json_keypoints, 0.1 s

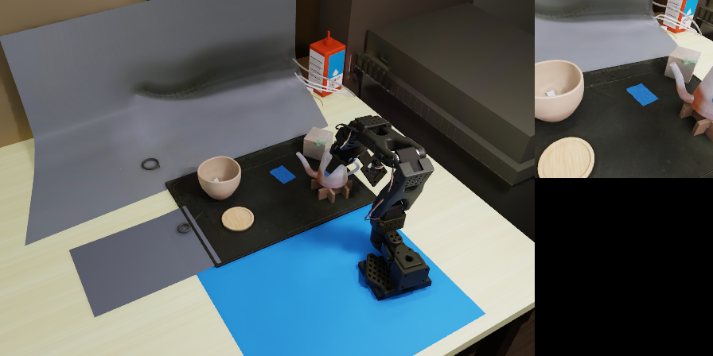R 222 3 76, 49 -1 -87, 45 -85 27, 48. Camera -517 393 758, 71 -23 -66, -31 -95 0
{"arm": {"points": [162.5, 5.0, 180.0, 206.3, 32.4, 66.5, 237.0, -25.5, 84.7]}}

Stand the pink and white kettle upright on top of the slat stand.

{"arm": {"points": [161.2, 5.7, 174.1, 209.9, 27.3, 63.2, 234.1, -19.0, 78.1]}}
